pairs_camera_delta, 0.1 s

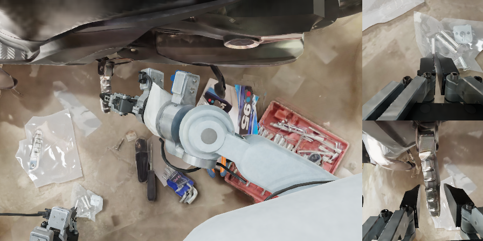R -155 -51 988, -68 -24 70, 70 8 71, 30. L -273 229 1177, 13 -36 93, 97 25 -4, 5. Camera 1217, 0 -27 -96

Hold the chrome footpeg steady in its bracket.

R: position x=-1 y=+0 z=-1 rotation rx=-0.1 ry=-0.1 rz=+0.0 grip=-12 | L: position x=+4 y=-13 z=-34 rotation rx=+2.3 ry=-2.6 rz=+4.5 grip=-5
